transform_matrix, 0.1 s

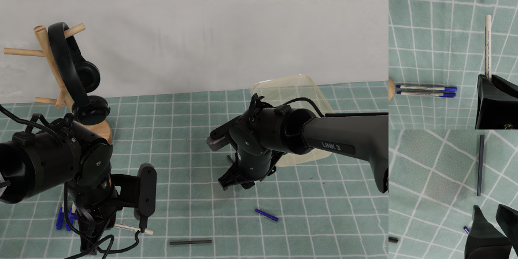R 348 -64 43, 12 -9 -99, 46 -88 13, 24. L 238 207 112, -1 11 -99, -100 0 1, 8. Camera 35 38 641, 60 2 -80, -1 -100 -4
right matrix: 0.878 0.464 0.117 0.348 0.474 -0.876 -0.087 -0.064 0.062 0.132 -0.989 0.043; gripper: 0.024
left matrix: -0.006 -1.000 -0.007 0.238 -0.994 0.005 0.108 0.207 -0.108 0.007 -0.994 0.112; gripper: 0.008

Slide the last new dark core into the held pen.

right matrix: 0.878 0.463 0.124 0.354 0.474 -0.877 -0.081 -0.062 0.071 0.130 -0.989 0.034; gripper: 0.014
left gripper: 0.000
